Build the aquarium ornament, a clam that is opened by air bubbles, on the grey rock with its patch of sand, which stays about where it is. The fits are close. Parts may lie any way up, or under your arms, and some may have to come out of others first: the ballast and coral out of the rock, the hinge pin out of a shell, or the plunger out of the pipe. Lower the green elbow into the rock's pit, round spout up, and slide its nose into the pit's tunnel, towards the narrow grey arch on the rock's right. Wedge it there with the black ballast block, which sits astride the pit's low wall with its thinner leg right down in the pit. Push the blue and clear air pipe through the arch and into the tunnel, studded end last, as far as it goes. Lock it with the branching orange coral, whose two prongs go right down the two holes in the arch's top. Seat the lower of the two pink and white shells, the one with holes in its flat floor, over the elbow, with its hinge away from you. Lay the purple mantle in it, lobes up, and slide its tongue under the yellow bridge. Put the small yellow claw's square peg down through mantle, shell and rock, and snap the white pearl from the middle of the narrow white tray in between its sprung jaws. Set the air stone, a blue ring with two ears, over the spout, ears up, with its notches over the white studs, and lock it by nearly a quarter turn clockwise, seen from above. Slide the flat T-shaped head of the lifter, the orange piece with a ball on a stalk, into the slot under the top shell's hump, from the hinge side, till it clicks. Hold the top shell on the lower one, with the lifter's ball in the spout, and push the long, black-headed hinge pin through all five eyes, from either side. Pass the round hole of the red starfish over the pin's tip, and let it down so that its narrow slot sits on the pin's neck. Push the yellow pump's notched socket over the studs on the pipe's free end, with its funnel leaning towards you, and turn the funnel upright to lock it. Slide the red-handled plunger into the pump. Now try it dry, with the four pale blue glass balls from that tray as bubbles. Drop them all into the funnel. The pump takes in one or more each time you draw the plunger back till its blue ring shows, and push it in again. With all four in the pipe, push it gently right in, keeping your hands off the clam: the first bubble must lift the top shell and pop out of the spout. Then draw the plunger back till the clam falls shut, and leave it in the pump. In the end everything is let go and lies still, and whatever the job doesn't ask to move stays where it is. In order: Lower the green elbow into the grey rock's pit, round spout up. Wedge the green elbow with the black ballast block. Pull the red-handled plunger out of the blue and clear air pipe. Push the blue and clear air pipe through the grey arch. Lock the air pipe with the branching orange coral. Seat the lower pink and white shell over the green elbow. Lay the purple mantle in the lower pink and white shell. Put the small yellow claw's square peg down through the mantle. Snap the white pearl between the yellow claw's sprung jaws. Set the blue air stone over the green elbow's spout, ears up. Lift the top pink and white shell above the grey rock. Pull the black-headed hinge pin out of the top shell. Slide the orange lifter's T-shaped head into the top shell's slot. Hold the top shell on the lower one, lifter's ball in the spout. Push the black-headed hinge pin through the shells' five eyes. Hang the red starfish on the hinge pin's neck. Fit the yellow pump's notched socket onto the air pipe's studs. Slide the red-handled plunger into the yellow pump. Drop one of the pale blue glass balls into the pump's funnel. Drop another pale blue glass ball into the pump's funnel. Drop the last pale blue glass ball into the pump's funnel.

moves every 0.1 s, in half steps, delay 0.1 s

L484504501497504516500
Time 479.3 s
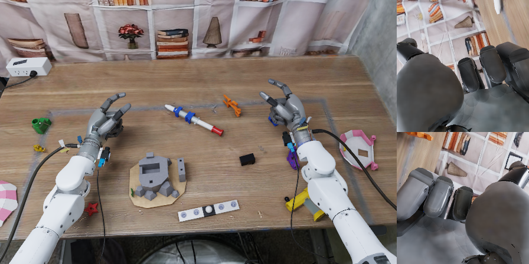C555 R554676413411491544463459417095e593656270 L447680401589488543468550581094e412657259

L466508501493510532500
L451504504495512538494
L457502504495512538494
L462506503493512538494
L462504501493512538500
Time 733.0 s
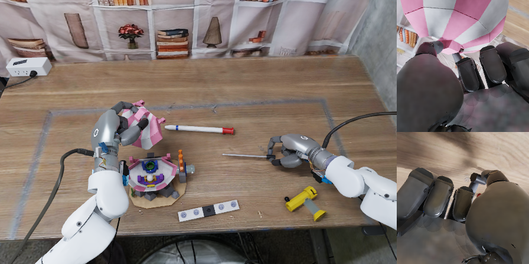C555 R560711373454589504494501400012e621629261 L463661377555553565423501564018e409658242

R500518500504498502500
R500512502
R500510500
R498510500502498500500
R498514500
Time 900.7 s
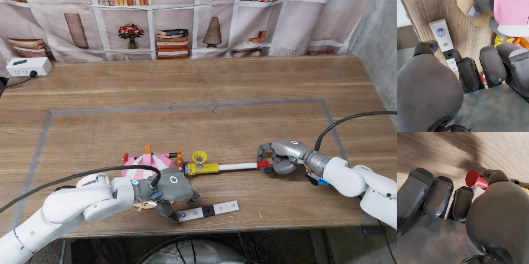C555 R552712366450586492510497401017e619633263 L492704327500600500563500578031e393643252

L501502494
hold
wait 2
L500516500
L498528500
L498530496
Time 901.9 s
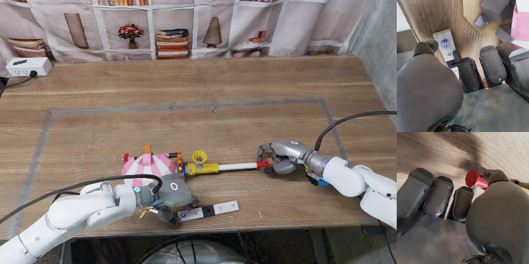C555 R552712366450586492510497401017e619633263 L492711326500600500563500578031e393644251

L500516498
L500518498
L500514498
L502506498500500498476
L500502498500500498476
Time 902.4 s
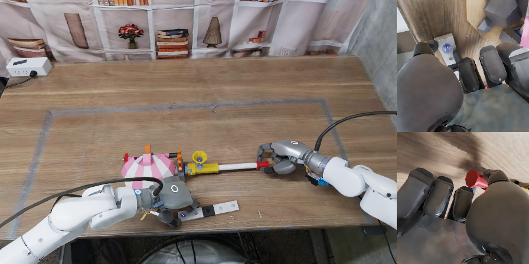C555 R552712366450586492510497401017e619633263 L492714326500600501563499578017e394645250

L498502500500500500492
L498502500
L498502500
hold
L498502500500500500505
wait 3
L501476508
L503452516
L514426543
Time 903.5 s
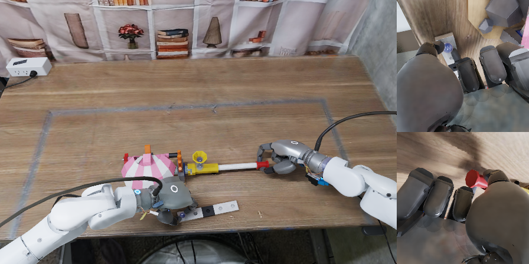C555 R552712366450586492510497401017e619633263 L492712326500600499563501578014e394645252

L521416562502502498500
L529414579
L528420591502500500500
L527436585
L526448574500500498500
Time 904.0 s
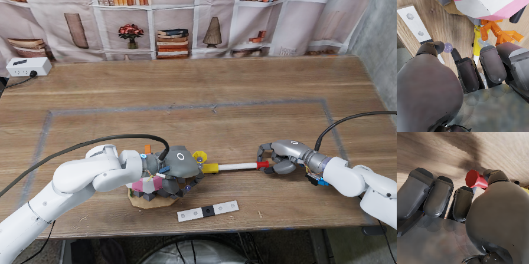C555 R552712366450586492510497401017e619633263 L497693343500600499563501578014e399645266

L523458564
L515472539
L515482535
L517488536498502500500
L519484540
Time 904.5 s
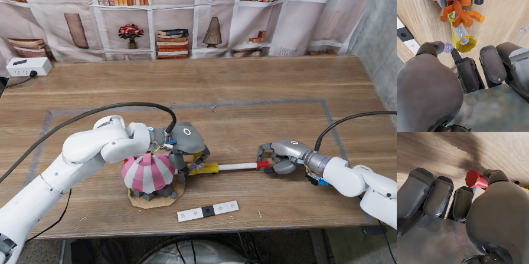C555 R552712366450586492510497401017e619633263 L500688353500600498563502578014e405643277

L513486535
L512490525
L511498517
L509504511
L509508511
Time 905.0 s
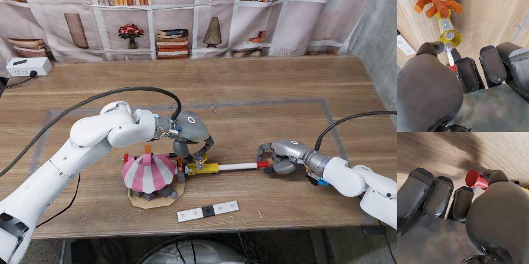C555 R552712366450586492510497401017e619633263 L502687360500600497563502578014e409642283

L509506511
L509506511
L509506511
L510502505
L508496501
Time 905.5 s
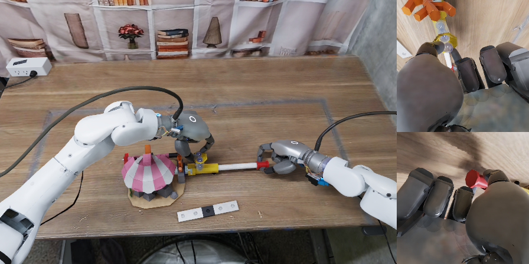C555 R552712366450586492510497401017e619633263 L503690363500600497563502578014e411642285

L506494501
L506494501
L506496499
L506496499
L506496499
L504496498
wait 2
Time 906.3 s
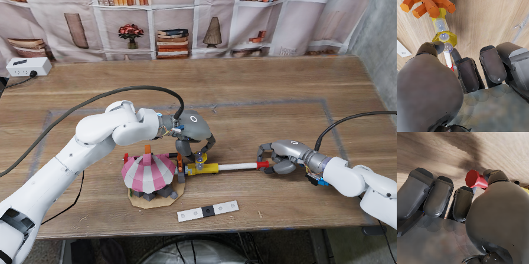C555 R552712366450586492510497401017e619633263 L504689363500600497563502577014e411642285

hold
hold
R522500504500502498490 L500500500498500500522
R544500506 L500500500498500500522
R554500507 L477482506498494498513
R552500506 L455460506499488494500
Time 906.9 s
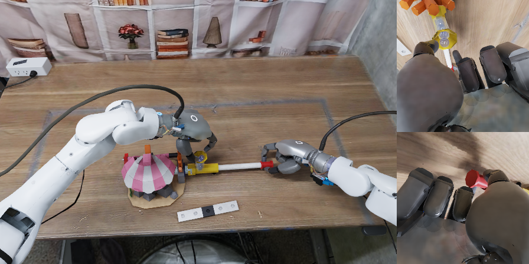C555 R557712367450586492510497401017e619632263 L504688363501600496563502577031e410642285

R538498507 L453458512501486494500
R521498508 L447468512501484492500
R506498504 L439476509499482490500
L424478516497478490500
L453484510499484492500
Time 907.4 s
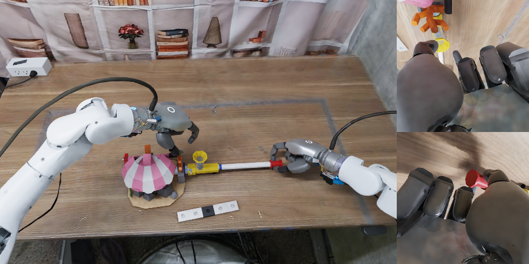C555 R563712367451587493509497400017e620631264 L489680365510599495551499586031e401640277

L451486510501484492500
L441486509499482490500
L420486515497476490500
Re497510494 L447490510499484492500
Re497510494 L447492508499484492500
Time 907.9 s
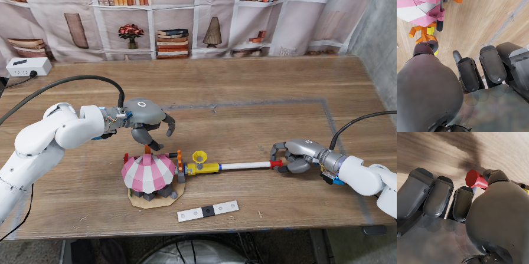C555 R563712368450587493509497400017e620631264 L477677368517598496538497592031e395639269

L439488509499480488500
L420488515499476488500
L447494510499484492500
L445496509499484494500
L435494511499480490500
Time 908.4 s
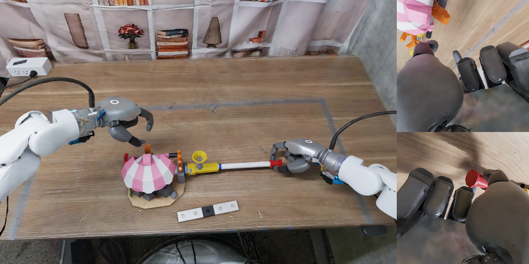C555 R563712368450586493509497400017e619632263 L463675370526596499524495597032e390637261

L418494515499474488500
L443498509497482492500
L443500507497484494500e486484479
L435498511499480490500
L416500515499476490500
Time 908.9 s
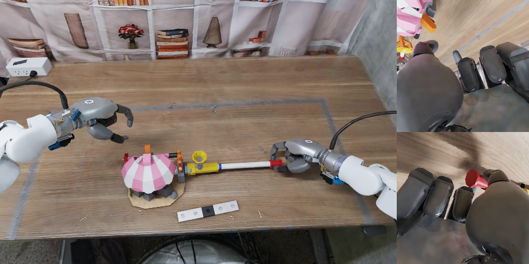C555 R563712368450586493509497400017e619632263 L449673372535594502507495600032e387635254

L443502507497484494500
L443502509497484492500
L435500511499480488500
L423504513499476490500
L443504507499482494500
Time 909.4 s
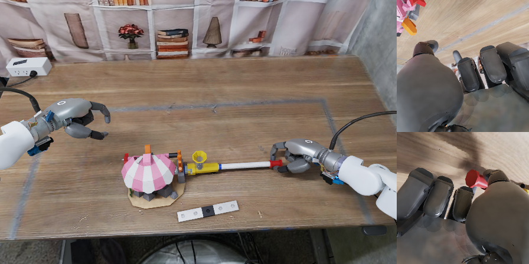C555 R563712368450586493509497400017e619632263 L434673375542590507490496599032e385633248

L453504506499486494500
L457502506499488494500
L457504508499488494500
L467502507499490494500
L471502506498492496500
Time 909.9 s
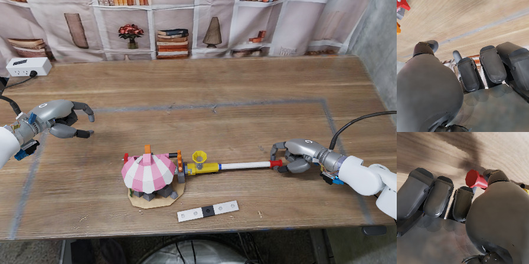C555 R563712368450586493509497400017e619632263 L424674376546588511480498598032e385633245

L478500504500492496500
L480500504500494496500
L482502502500494496500
L480500502500494498500
L482500502500494498500
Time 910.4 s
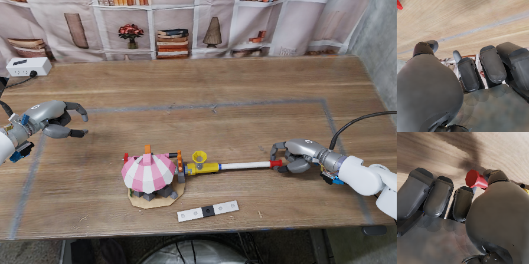C555 R563712368450586493509497400017e619632263 L419675377548587513475499597032e385634244

L486500503
L492500503
L496498502
L498498502
L496498502
L496498502
hold
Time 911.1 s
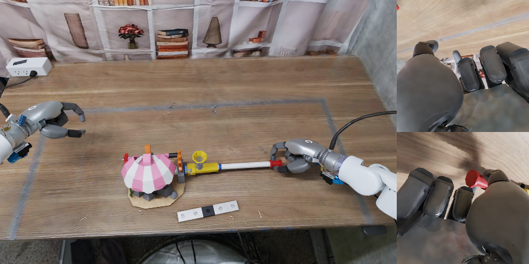C555 R563712368450586493509497400017e619632263 L418675377548587514473500596032e385634244

hold
hold
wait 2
R480500498
R464500497
R456498494
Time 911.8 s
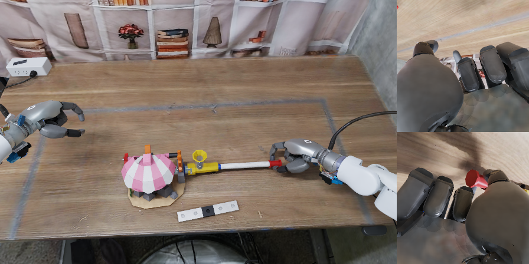C555 R562712368451587493509497400017e619633263 L417675377548587514473499596032e385634244

R474498496
R480498498
R480498498
R478498498
R480498498
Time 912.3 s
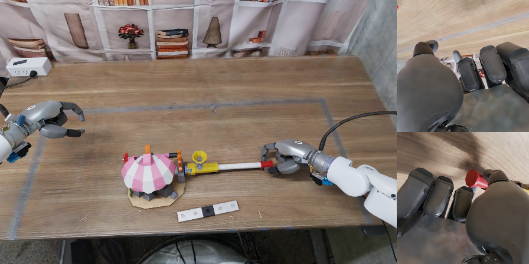C555 R555712367450587493509497400017e619634262 L417675377548587514473499596032e385634244

R482498500
R482498498
R482500496
R486500497
R492500497
